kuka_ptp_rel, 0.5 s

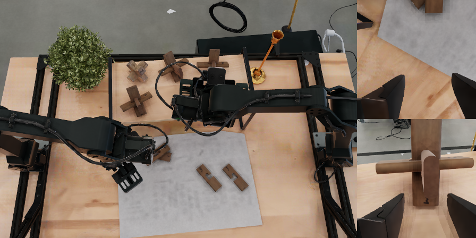R joints -7 115 94 -62 56 83, 200 -85 169, 83 -7 -55, -8 -100 0, 42. L joints -5 94 75 -72 0 -41, -34 179 128, 0 2 -100, -81 -59 -1, 45. Camera -201 26 926, 35 -2 -94, -2 -100 1

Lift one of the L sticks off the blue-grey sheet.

R: PTP_REL {A1 7.75, A2 0.47, A3 9.35, A4 -15.28, A5 -0.01, A6 -1.23}
R: GRIP(42.9)
L: GRIP(46.2)
